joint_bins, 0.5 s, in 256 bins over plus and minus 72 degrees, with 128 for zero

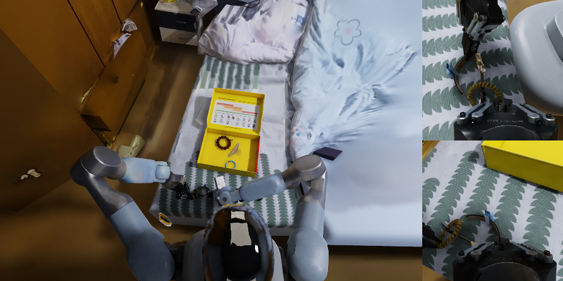R joints 18 70 -88 111 131 7 56, 361 78 31, 34 28 -90, 31 -93 -18, 3. L joints -54 -51 135 -104 -51 -9 26, 322 179 42, -16 -42 -89, -96 26 5, 9. Camera -14 37 1267, 50 3 -87, 2 -100 -2

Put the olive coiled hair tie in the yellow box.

128 128 128 128 128 128 128 0 127 134 129 136 132 122 137 0
